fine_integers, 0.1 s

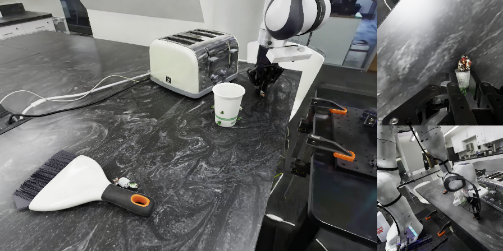R 377 -182 15, 0 0 -100, 74 67 0, 21. Camera 305 581 385, 35 -73 -59, -90 -43 0
37671,-18226,1507,-12717,-28714,45,2064

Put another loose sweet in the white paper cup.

37785,-17343,3499,-12379,-28846,48,36
